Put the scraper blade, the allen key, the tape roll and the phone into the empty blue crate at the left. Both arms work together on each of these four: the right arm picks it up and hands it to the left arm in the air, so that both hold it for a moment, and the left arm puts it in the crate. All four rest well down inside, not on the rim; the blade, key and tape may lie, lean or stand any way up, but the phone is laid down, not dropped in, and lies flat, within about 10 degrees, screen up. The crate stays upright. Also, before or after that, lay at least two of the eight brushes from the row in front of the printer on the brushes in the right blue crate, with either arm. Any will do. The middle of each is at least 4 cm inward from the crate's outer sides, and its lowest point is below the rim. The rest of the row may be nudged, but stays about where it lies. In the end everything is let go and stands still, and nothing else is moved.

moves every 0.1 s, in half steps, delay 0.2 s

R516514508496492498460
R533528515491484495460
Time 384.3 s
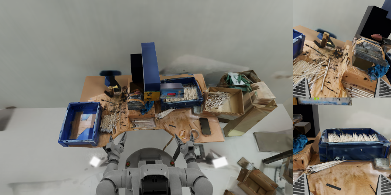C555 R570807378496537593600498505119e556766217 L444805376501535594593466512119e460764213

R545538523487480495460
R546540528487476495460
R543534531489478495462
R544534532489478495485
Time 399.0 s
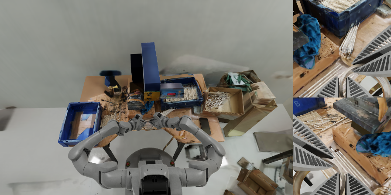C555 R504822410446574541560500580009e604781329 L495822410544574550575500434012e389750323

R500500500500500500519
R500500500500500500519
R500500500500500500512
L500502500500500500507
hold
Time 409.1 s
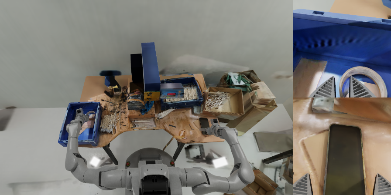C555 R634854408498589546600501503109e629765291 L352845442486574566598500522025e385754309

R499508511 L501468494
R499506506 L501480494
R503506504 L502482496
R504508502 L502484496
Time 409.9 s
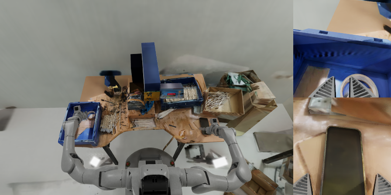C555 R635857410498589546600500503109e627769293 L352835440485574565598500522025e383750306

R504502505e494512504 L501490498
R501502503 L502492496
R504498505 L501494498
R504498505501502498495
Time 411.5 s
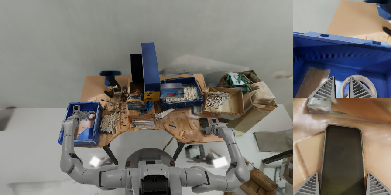C555 R635858410499589546600500503081e627770294 L352832440486574565598500522025e382749306

R504496502502500501505
R504496502
R505496503
R505498503
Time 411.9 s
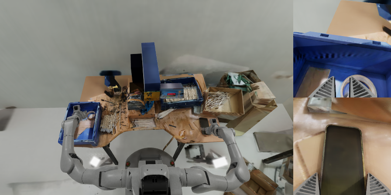C555 R635858410498589546600500503081e627771294 L352832440486574565598500522025e382749306

R505498503
R505496503
R505496503
R505498503
R505498503
R505496503
R505496503
R505498503
R505498503
R505496503
R505496503
R505498503
R505498503
R505496503
R505496503
R505498503
R505498503
R505496503
R505496503
R505498503
R505468503 L501468498
R504440505 L500438496
R486418502501494498500 L523420485502508501540
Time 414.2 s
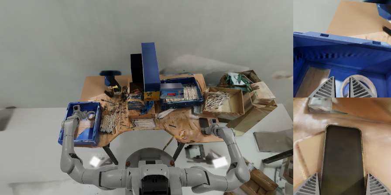C555 R635857410498588547600501503081e627769294 L353831439486575565598499522025e382748305

R466412496498486499500 L551422470499514502540
R449438494498480499500 L562464458496518503540
R442464495501478498500 L565494457496520503540
R438478493501476498500 L568512456496520503539e497508458
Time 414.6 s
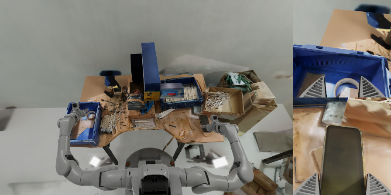C555 R628841410494589546599501511081e629764294 L361815436491574567599499514071e380743299

R463486497501484498500 L543512473496512503522e499512475
R463486501501484498500 L545518469496512500508
R449484503503480499500 L556504470500516500500
R436486498502476501500 L567508462497520501500
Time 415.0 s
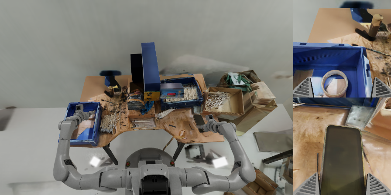C555 R618839409489589545597500524081e631761294 L371814430498574567600500503108e379743293

R461494498500484500500 L544516471497512501500
R462494501501484498500 L541510474496512503500
R446490499501480498500e499500511 L554504469499516502500
R434484502502476501500e499502515 L566502464499520502500
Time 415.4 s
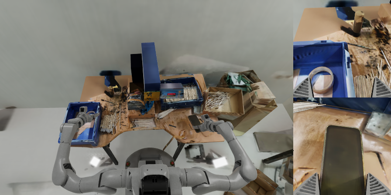C555 R608838407483589543593500537081e632758295 L382814425505575566600500493109e379743288

R458482508504484502500 L541512472497512501500
R461484507503484499500 L541508472497512501500
R445486503503480499500 L553498471499516502500
R433480504503476499500e498500521 L566502464499518502500
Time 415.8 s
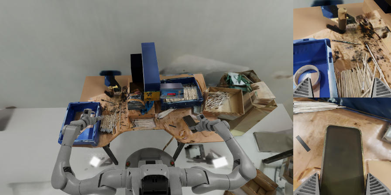C555 R599837407477589540588501548081e632758296 L391814421511575565599500483109e379744284

R458480508504484502500e494516517 L540506475499510502500
R456476511504484502500 L542506474498512499500e498486486
R444484505502480501500 L555500472500516500500e497482483
R436476507504476500500e494506529 L571500467499520502500
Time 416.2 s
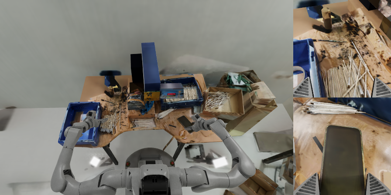C555 R588836405472589536580501560081e631758300 L402813415518575564596500473109e379744280

R464472518507486499500e493516519 L545502478499514502500
R454482506504486502500 L540500483500514500500
R442488499500478500500 L556498479500518500500
R432478506502474501500 L570494477502522501500
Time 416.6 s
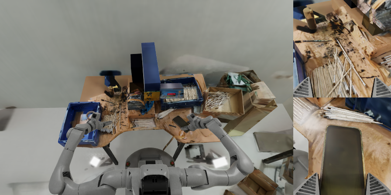C555 R578834404468589532571501570081e630759304 L413813409525576560593500462109e379741278

R458466521508486502500e490514524 L542494488501514503500
R455472517506486501500e486518522 L544496489502516501500
R441490497499480502500 L562496484502522501500
R428478504503474504500 L572496483502526501500
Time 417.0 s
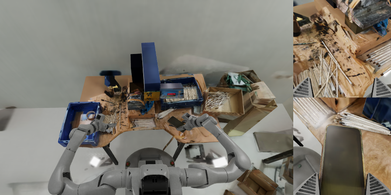C555 R568833404464589527561500579081e629760309 L424813406532576557587500451109e379740278

R458474517506484501500 L543498491501516503500
R453476509504484502500 L545498491501516503500
R440482503502478501500 L564498490500524500500
R430478505504476502500 L570494491502528501500
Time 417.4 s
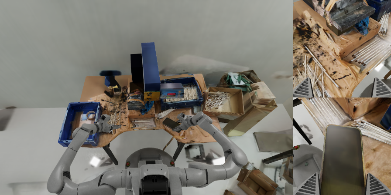C555 R558831403460589522551501586081e627762314 L434812403538576552581500441109e379737280

R426472509505474503500 L564492497504526502500e501490532
R421476505504472502500 L569492497502528501500e502490539
R428476508504474502500 L564480506504526500500
R428474508505476503500 L561476513508526502500
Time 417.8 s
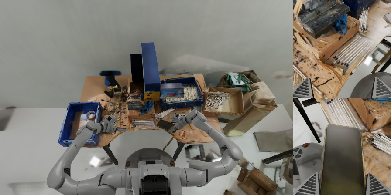C555 R544830401457589513533502594081e622764323 L450815398549577541567497425109e379733287

R425476506504474502500 L567486505504528500500
R428480504501474503500 L561486504504526502500e504484549
R428474508503474504500 L559462521508526502500
R426478505504474502500 L570454525512528499500
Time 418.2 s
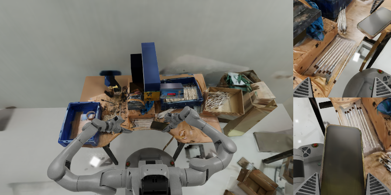C555 R530828400455589506516502599081e616764332 L462817395555578530552496415109e380729297

R429480502504476502500e471478548 L570454525512528499500e504572554
R434480502504478502500e475472545 L576460519510526498500e512574556
R444474512505480503500 L570480504504524497500
R450478510504482502500 L561482504504522497500
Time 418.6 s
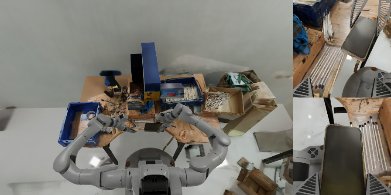C555 R517826399454589498499502600081e610763340 L473814397559578522536499407109e381737307

R460488504502486501500 L545482509504516497500
R474490502501492503500e493476519 L527486509504508497500
R483492503501494503500e502470514 L523488507503508499500
R489486512504496502500 L522494505502510501500e510516521
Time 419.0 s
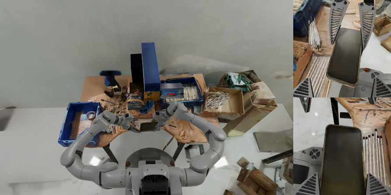C555 R510824399454589494490501599081e605760346 L482812396562577515526498403109e383742314

R487488512 L522492505504508500500e509514518
R487496503500496500500 L520496501503506499500
R490498502e499480511 L515498501500506500500
R490496502502496501500e503476508 L514496503503506499500
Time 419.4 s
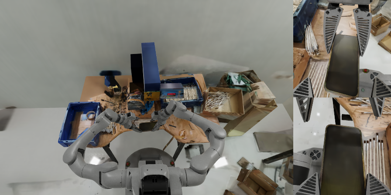C555 R508823399454589493487501599081e605756348 L486812396563577512520499402109e385744318

R490488511 L512494506
R494490508 L514496503503506499500
R494496504499498502500 L514498503502506501500
R495496502 L509494505
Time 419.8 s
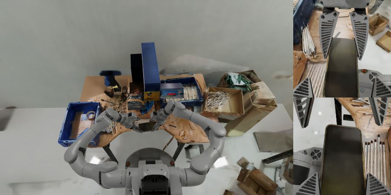C555 R507823399454589493485500599081e605754349 L488812396563577510517499401109e386745320

R496496500e503488504 L504496505e498490504
R496498500e504488502 Le497490501
R498494508 L502494505
R499494506 L503496504
